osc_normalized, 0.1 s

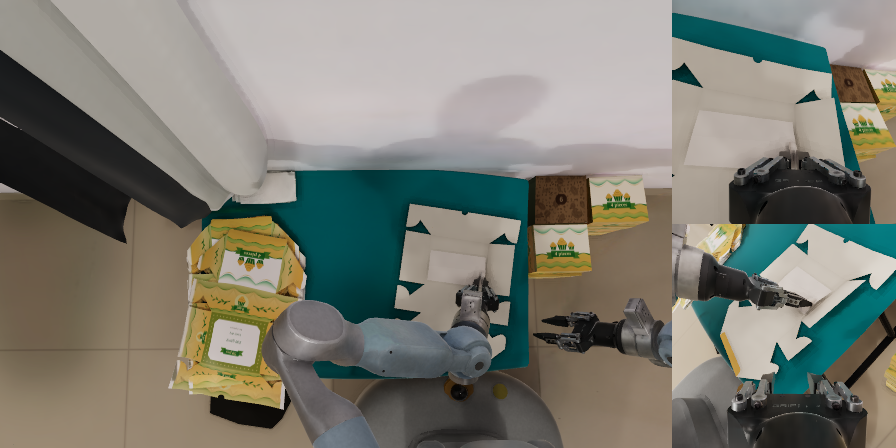R 290 -160 84, 6 64 -76, 66 -60 -45, 43. L 401 -47 22, 51 -33 -80, -15 -95 29, 9. Camera 339 294 1400, 14 0 -99, 0 -100 0

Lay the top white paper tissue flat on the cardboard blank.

[0.000, 0.000, 0.000, 0.000, 0.000, 0.000, 0.13, 0.000, 0.000, 0.000, 0.000, 0.000, 0.000, 1.00]
